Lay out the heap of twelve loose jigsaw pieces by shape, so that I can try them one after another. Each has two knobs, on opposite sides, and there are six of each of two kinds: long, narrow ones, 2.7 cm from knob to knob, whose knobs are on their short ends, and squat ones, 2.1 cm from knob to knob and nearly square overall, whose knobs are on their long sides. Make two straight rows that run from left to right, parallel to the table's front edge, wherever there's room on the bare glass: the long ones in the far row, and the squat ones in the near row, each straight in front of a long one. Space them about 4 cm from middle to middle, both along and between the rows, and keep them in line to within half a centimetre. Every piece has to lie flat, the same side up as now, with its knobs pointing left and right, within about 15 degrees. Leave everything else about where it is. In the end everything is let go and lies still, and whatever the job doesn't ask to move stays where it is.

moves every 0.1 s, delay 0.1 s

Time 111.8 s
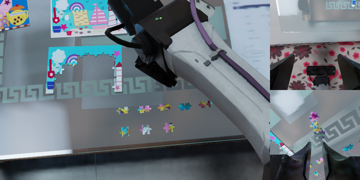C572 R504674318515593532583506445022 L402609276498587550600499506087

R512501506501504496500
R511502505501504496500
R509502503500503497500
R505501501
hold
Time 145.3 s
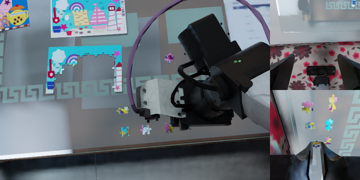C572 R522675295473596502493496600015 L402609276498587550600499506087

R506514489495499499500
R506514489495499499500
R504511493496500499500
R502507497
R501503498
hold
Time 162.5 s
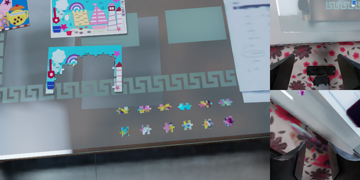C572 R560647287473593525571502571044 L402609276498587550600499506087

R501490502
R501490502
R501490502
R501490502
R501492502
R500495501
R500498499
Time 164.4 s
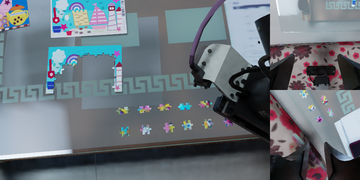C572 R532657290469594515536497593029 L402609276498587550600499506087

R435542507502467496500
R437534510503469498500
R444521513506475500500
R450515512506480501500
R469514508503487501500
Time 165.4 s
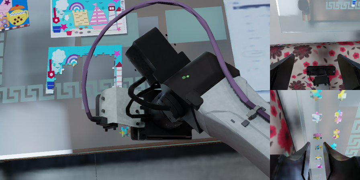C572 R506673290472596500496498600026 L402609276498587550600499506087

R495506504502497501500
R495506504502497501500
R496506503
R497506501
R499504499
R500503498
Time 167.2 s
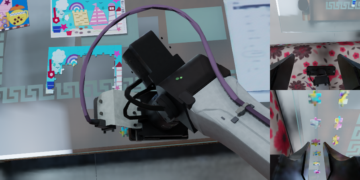C572 R505677291473596499493499600026 L402609276498587550600499506087

R503505500
R502502501
R502502500
R502502500
R502502500
R503502500
R503502500
R503502500
R502502500
R501502500
R501502499
R500502500
R500502500
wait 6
R500502500
R500503500
R500503500499500500484
R501503499499500500484
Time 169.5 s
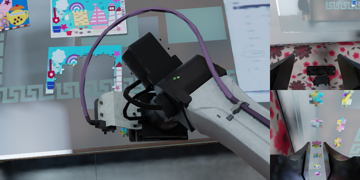C572 R505679291474597499493499600020 L402609276498587550600499506087

R500503498498500500490
R500503498498500500495
R501503498498500500495
R500503498498500500495
R500497499500500501505
R499492500501500502500
R498484501503500503500
R497476502505500505500
R497476502505500505500
R497477502505500505500
R497477502505500505500
R497477502505500505500
R497477502505500505500
R497477503505500505500
R496478503504500505500
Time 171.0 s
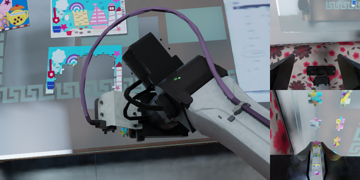C572 R505677291473596501493498600015 L402609276498587550600499506087

R497484503503500504500
R498491501
R498497501
hold
hold
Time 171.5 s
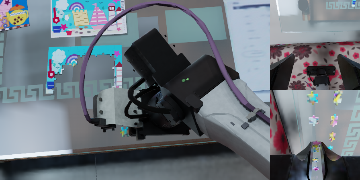C572 R504673292470595503493494600015 L402609276498587550600499506087

hold
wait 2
R500503500499500498500
R500507498497500497500
R499512498496499496500
R499518497494499494500
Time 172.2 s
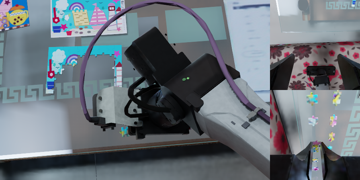C572 R504672292469595503494494600015 L402609276498587550600499506087

R500521495494499494500
R501521493494499494500
R502515493495499495500
R502512494496499496500
R501511494496499496500
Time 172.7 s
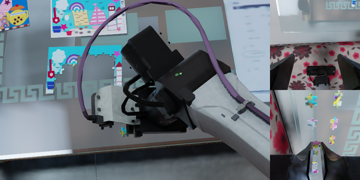C572 R504675292471596501493497600015 L402609276498587550600499506087

R501511494497499496500
R501511495497499496500
R502510496497500497500
R501506497
R500502498
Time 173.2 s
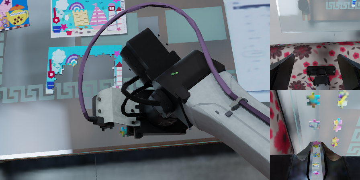C572 R505678291474597497493501600015 L402609276498587550600499506087

hold
hold
hold
hold
hold
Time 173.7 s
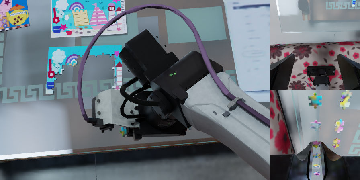C572 R504678291474597497493501600015 L402609276498587550600499506087

hold
R500499501501500500514
R500499501501500500512
R500499501501500500508
hold
hold
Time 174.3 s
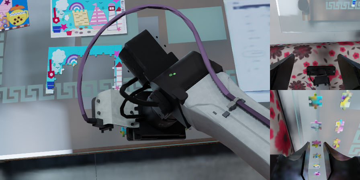C572 R504678291474597497493501600027 L402609276498587550600499506087

hold
R499491502503500501500
R498481504505500503500
R497474505506500505500
R496466506508500507500
R509451504510507509500
R522441501510514510500
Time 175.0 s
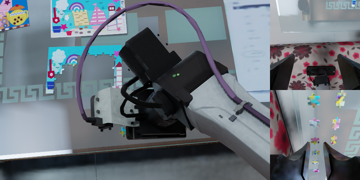C572 R504674292472596501493497600027 L402609276498587550600499506087

R545442492506522509507
R564453486501529506507
R577467481496532504511
R578474477494532503507
R577476478494531503509
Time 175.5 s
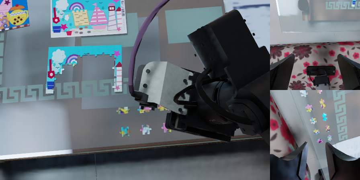C572 R522652290465591520524488596038 L402609276498587550600499506087

R574477479494531504505
R568482482494529504500
R561487484494527504500
R549497491493522504500
R540502499493518504500
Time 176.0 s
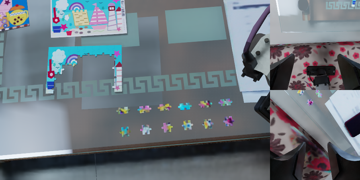C572 R552643286474592529562493578044 L402609276498587550600499506087

R522503502495511505500
R507504504496505505500
R498503502498501505500
R496502502499500504500
R497500502500500504500
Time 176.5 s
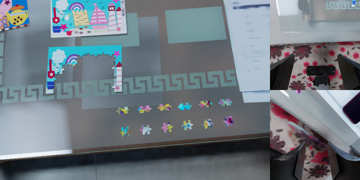C572 R561645287477594527571497570044 L402609276498587550600499506087

R497500502500500504500
R497499502500500504500
R497499502500500504500
R497499502500500504500
R498498502500500504500
R499498501
hold
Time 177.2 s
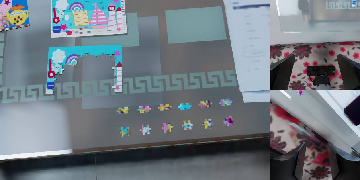C572 R560645287474593526571500570044 L402609276498587550600499506087

hold
hold
hold
hold
hold
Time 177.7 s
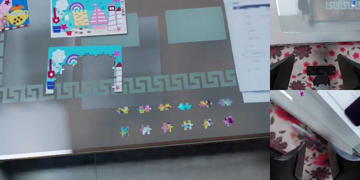C572 R560645287473593526571501570044 L402609276498587550600499506087

hold
hold
hold
hold
hold
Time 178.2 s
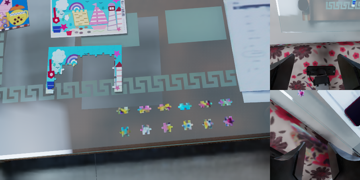C572 R560645287473593526571501570044 L402609276498587550600499506087

hold
hold
hold
hold
hold
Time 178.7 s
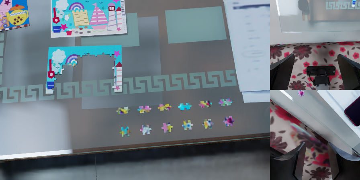C572 R560645287473593526571501570044 L402609276498587550600499506087

done
